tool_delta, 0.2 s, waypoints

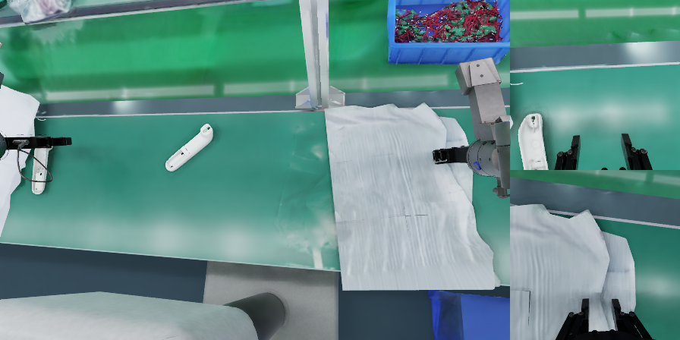R 240 655 216, -1 95 33, 100 0 3, 28. L -622 611 301, 10 91 40, 99 -7 -11, 51. Camera 697, -20 93 30, 98 21 0

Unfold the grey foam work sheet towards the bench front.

R516502502500501499514 L500500500501499500501
